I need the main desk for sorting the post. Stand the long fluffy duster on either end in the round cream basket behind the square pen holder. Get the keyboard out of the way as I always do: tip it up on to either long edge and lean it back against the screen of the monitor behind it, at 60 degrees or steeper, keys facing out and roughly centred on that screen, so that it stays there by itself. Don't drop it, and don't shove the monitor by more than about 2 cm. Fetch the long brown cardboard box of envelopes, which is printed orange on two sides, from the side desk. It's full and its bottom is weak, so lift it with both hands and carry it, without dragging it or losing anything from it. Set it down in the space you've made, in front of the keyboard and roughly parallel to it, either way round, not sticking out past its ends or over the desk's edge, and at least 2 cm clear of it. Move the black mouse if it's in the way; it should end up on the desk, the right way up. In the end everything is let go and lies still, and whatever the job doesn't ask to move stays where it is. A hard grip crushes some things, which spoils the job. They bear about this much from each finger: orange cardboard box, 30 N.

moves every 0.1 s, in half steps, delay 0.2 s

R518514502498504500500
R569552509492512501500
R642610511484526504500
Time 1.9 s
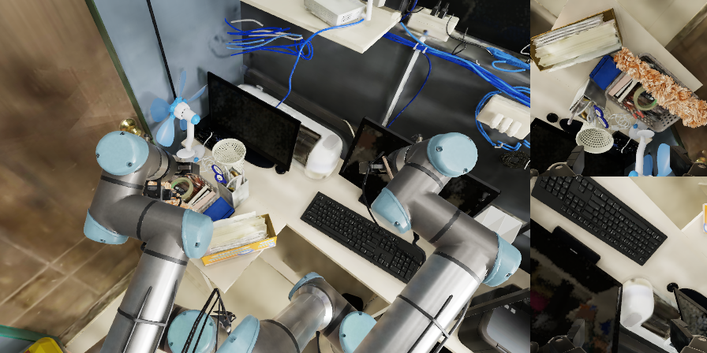C555 R578664371501586551400502499087 L439668369502587549400501501087

R721680499476542504500
R694660495478538504500
R738714463473550507500
R675664463478538506500
R710718422473548509500
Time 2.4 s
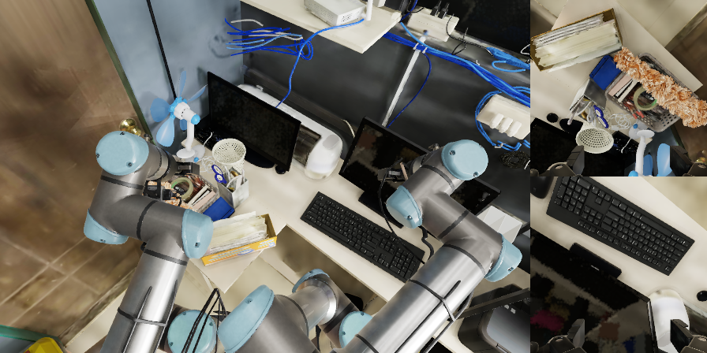C555 R602683372507590543401501515087 L439668369502587549400501501087

R656670431479536508500
R680722386473548511500
R632672405479536508500
R640714362473546513500
R600664390481536510500
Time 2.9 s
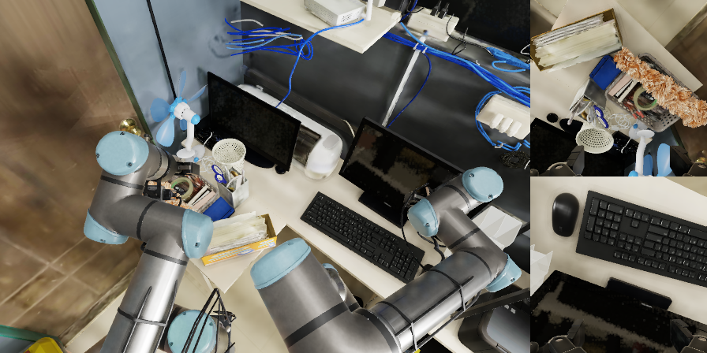C555 R630712361511595528407500536087 L439668369502587549400501501087

R597694354477542514500
R581702336475546514500
R557662364481536512500
R540652368481534512500
R522616395487526509500
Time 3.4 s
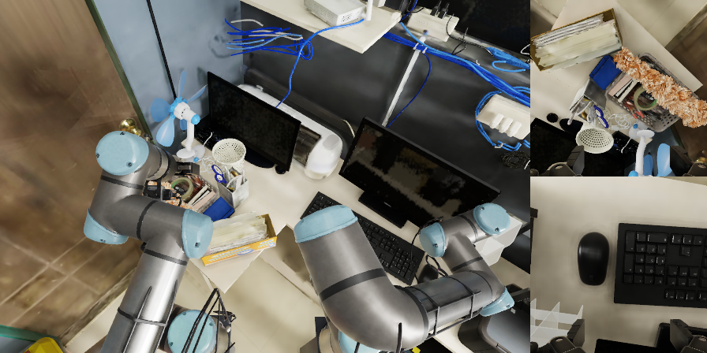C555 R645741340509598514417500555087 L439668369502587549400501501087

R511580427491518507500
R506550453494512505500
R502528474496506502500
R501514488
R501506494
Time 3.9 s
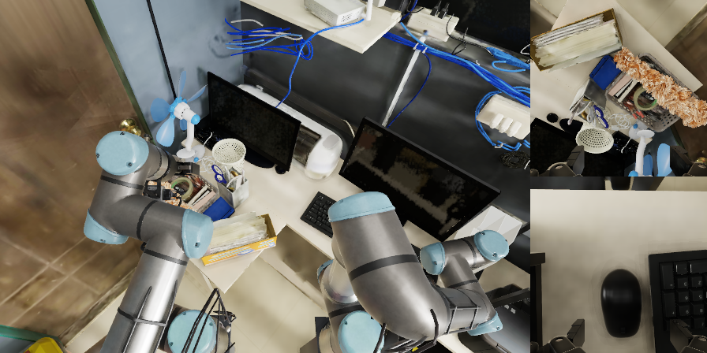C555 R648755328507599508423500564087 L439668369502587549400501501087

R500504498
hold
hold
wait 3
R502508502500498500482
R504518502500496500482
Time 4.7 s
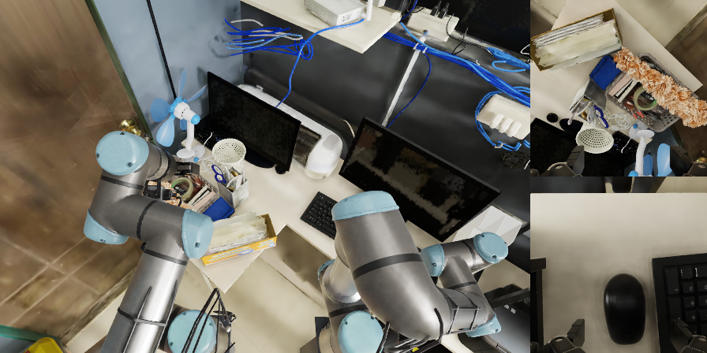C555 R648756327507600507424500565087 L439668369502587549400501501087

R504526502500494500482
R504530504500494500490
R504530504500492500493
R504528504500494500500
R504526504500494500500
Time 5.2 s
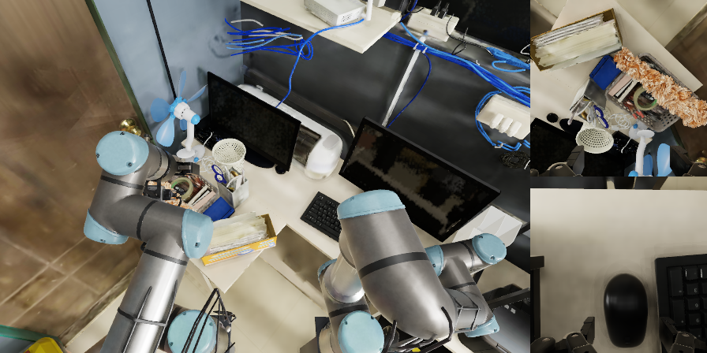C555 R649759327507600507422500563069 L439668369502587549400501501087

R504520502
R502520502
R502518502
R502518502
R500516502
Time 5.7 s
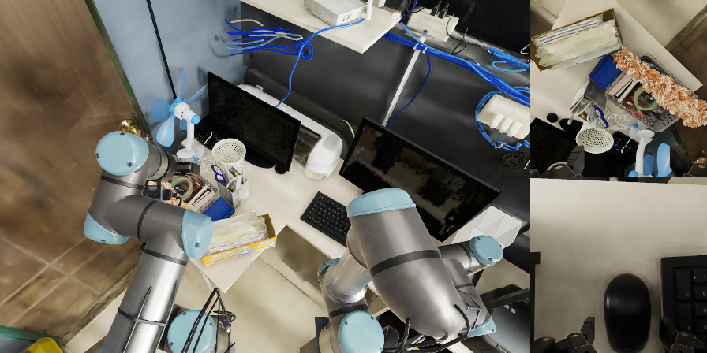C555 R649762328506600507421501561069 L439668369502587549400501501087

R500516502
R500514502
R500512502
R500512502
R500510502
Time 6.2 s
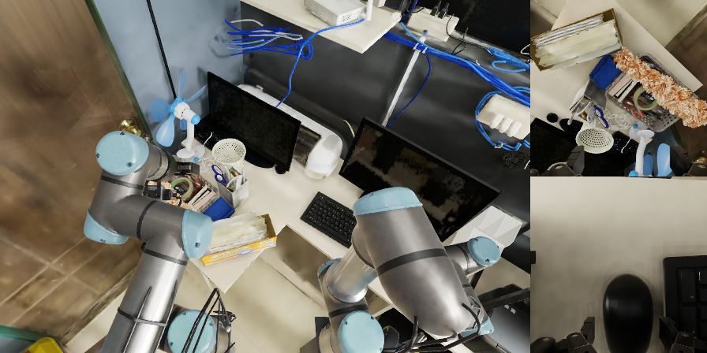C555 R649764328506600507421501561069 L439668369502587549400501501087

R500510502
R500510500
R502508500
R502508500
R502508500
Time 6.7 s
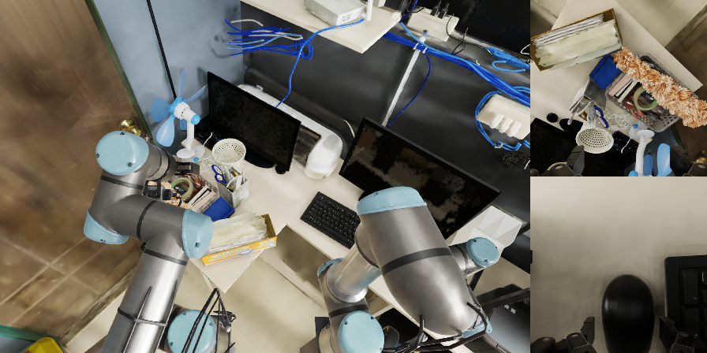C555 R649766328506600507421501561069 L439668369502587549400501501087

R500508502
R500508502
R500508502
R500508502
R500508500
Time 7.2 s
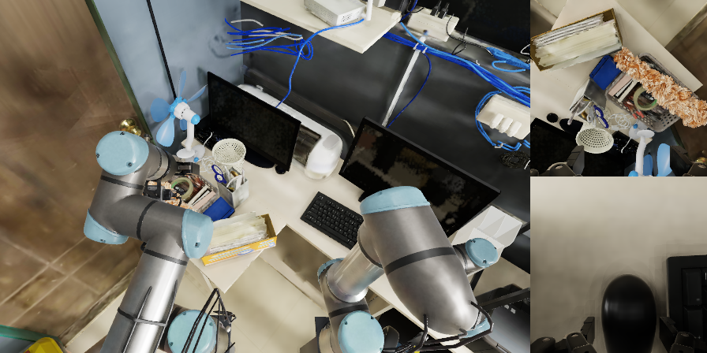C555 R649767328506600507421501561069 L439668369502587549400501501087

R500506500500500502460
R500504500500500502460
R500502500500500500460
hold
R502500500502500500460
